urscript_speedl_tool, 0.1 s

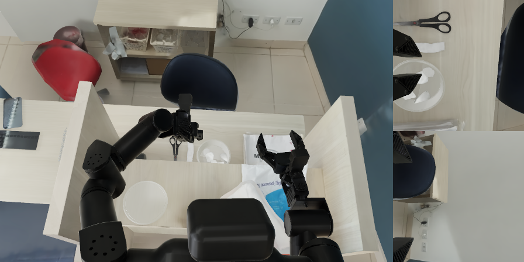R 295 1028 469, -12 24 96, 99 3 12, 103. L 20 1249 534, 22 95 20, 98 -21 -7, 26. Camera 1432, 2 91 41, 100 -2 0

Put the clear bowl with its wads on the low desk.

speedl(in_tool([0.000, 0.000, 0.000, 0.00, 0.00, 0.00]), a=5) # right
rq_move(0) # right
speedl(in_tool([0.010, 0.004, -0.011, 0.00, 0.00, 0.00]), a=5) # left
rq_move(189) # left
